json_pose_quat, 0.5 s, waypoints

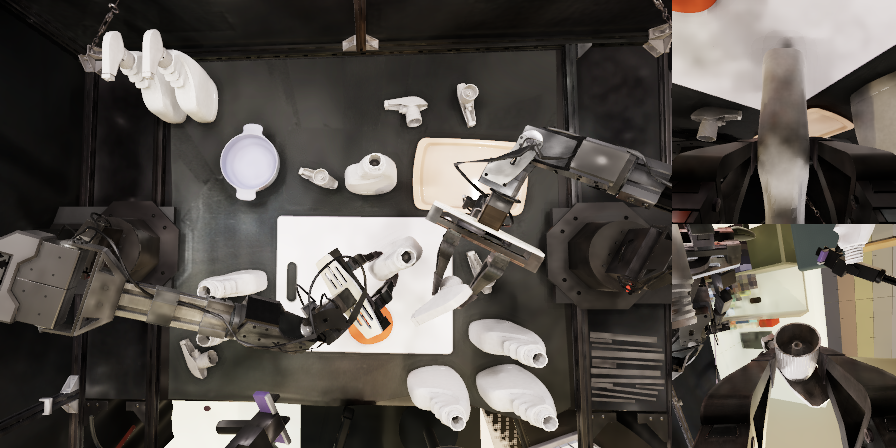R -55 -132 285, -87 41 -27, -45 -88 11, 29. L -25 -53 118, 41 -54 -73, 80 60 1, 38. Camera 2 -16 856, 7 7 -100, 1 -100 -7
{"right": {"position": [-0.055, -0.132, 0.285], "rotation": [0.099, -0.764, 0.220, 0.598], "gripper": 0.029}, "left": {"position": [-0.025, -0.053, 0.118], "rotation": [0.328, 0.419, 0.831, -0.160], "gripper": 0.038}}

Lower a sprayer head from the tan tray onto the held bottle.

{"right": {"position": [-0.016, -0.108, 0.289], "rotation": [0.177, -0.631, 0.178, 0.734], "gripper": 0.000}, "left": {"position": [-0.016, -0.084, 0.111], "rotation": [0.334, 0.452, 0.805, -0.188], "gripper": 0.000}}
